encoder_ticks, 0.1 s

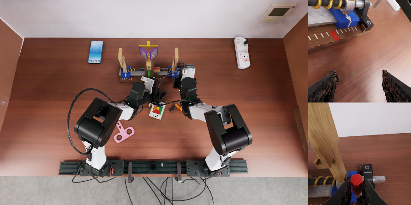R joints 19 108 41 46 16 10, 465 -136 117, 94 4 -33, 2 -100 -7, 11. L joints -28 116 45 41 25 -19, 382 -30 56, 50 -73 -46, -55 -68 49, 51. Camera 38 5 903, 31 0 -95, 0 -100 0
2266,3273,2520,2574,2225,2160,11,1726,3366,2558,2512,2329,1827,51

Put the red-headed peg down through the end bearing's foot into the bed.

2250,3314,2503,2612,2223,2119,0,1726,3367,2558,2513,2329,1827,52
